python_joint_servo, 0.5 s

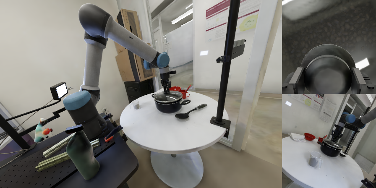R joints -201 -63 102 -129 -90 3, 603 -87 182, 0 0 -100, -41 -91 0, 43. Camera 45 -520 430, 52 79 -32, 77 -60 -22
arm.servo_j([-3.507, -1.101, 1.788, -2.255, -1.571, 0.052])
arm.gripper.move(0.043)

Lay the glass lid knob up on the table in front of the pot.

arm.servo_j([-3.589, -1.385, 2.149, -2.333, -1.571, -0.031])
arm.gripper.move(0.003)
